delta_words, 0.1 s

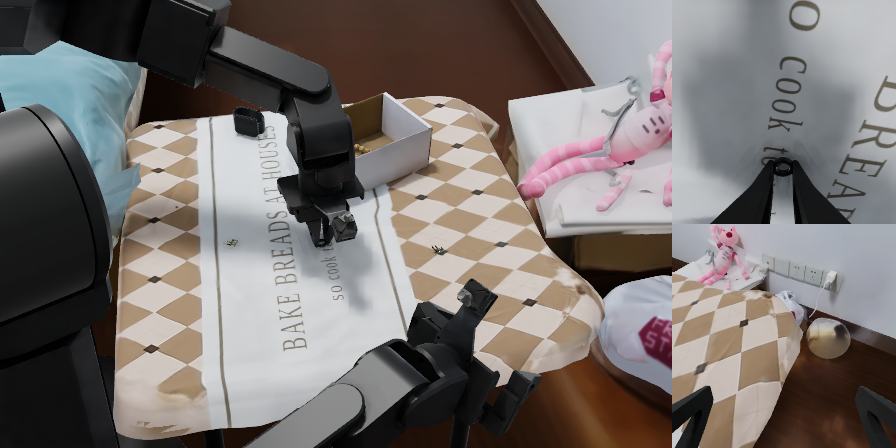R 173 694 598, 71 39 58, 63 -1 -77, 99. L -22 752 859, -1 100 0, -94 -1 -33, 13. Camera 764, 0 65 76, 100 0 0

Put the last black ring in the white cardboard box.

R right 0 tipaway 0 close 1 L left 5 up 6 near 5 tipnear 1 tipleft 1 close 7
